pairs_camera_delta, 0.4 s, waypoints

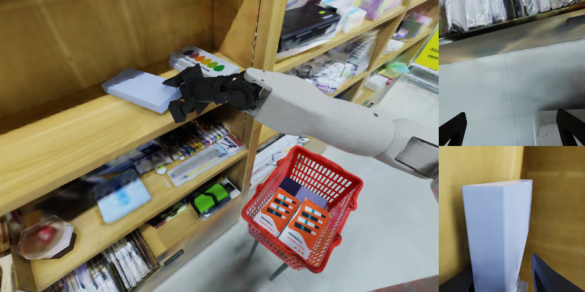R -125 -145 563, -86 -12 50, -27 -73 -62, 46. L -294 619 683, -33 28 90, 86 -30 41, 83. Base. Head -34 50. Camera 373, 0 -64 -77

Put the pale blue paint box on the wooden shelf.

R: position x=+2 y=+0 z=-1 rotation rx=-5.4 ry=+6.9 rz=-5.7 grip=+10 | L: position x=+0 y=+0 z=+0 rotation rx=-0.1 ry=+0.0 rz=+0.0 | head pan=+0.0 tilt=+0.1
